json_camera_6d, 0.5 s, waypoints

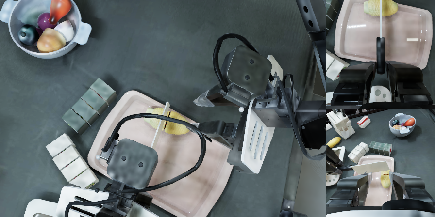R 49 9 602, -77 0 64, 32 -87 39, 32. L -41 123 618, 20 -21 96, 94 32 -13, 12. Camera 717, 1 -23 -97
{"right": {"position": [0.049, 0.009, 0.602], "rotation": [-0.550, -0.500, -0.669, 0.319, -0.866, 0.385], "gripper": 0.032}, "left": {"position": [-0.041, 0.123, 0.618], "rotation": [0.282, -0.924, -0.259, 0.938, 0.322, -0.126], "gripper": 0.012}}

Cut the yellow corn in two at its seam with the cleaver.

{"right": {"position": [0.049, 0.009, 0.602], "rotation": [-0.550, -0.500, -0.669, 0.318, -0.866, 0.386], "gripper": 0.031}, "left": {"position": [-0.042, 0.128, 0.634], "rotation": [0.281, -0.925, -0.255, 0.939, 0.320, -0.125], "gripper": 0.000}}
